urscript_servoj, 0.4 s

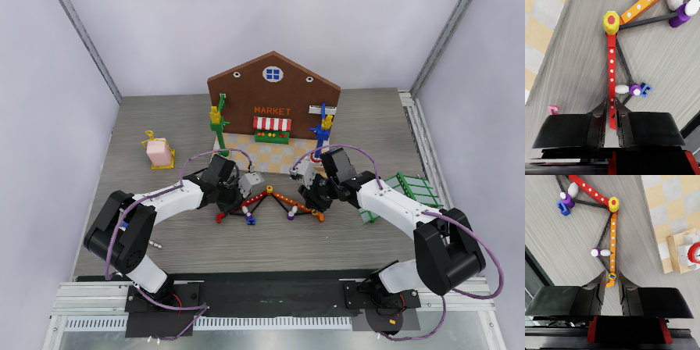R joints 27 80 46 -23 -22 -29, 260 -120 69, 27 55 -79, 89 -46 -2, 22. L joints -32 92 47 -16 16 27, 271 103 24, 25 -48 -84, -89 -46 0, 12. Camera -162 7 966, 50 1 -87, -1 -100 -2
servoj([0.4674, 1.4029, 0.8066, -0.4040, -0.3755, -0.5050]) # right
rq_move(190) # right
servoj([-0.5620, 1.6084, 0.8287, -0.2838, 0.2734, 0.4724]) # left
rq_move(220) # left

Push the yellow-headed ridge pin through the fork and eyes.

servoj([0.4812, 1.4292, 0.8029, -0.3788, -0.3483, -0.4838]) # right
rq_move(193) # right
rq_move(255) # left
